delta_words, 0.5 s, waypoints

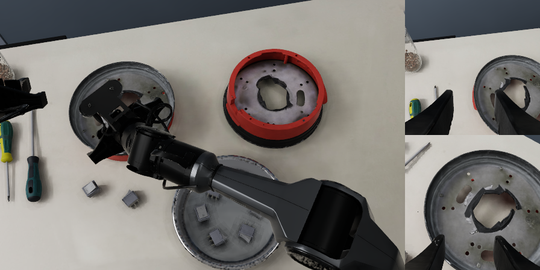R -196 691 354, -46 72 52, 73 -2 68, 44. L -335 543 352, 1 62 78, 100 -2 0, 38. Camera 852, -4 90 43, 100 4 0

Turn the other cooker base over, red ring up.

R left 103 down 51 tipaway 12 ccw 8 tipright 4 open 1 L left 1 up 2 tipaway 1 open 1
